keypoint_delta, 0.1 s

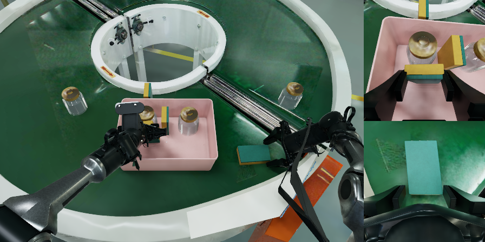R 297 737 401, -50 86 11, 3 -11 99, 66. L -107 656 446, 7 69 72, 99 -11 0, 53. Camera 756, 2 81 58, 100 -2 0

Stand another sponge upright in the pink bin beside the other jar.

R497499501501499506499501490 L497508498488507497497502495
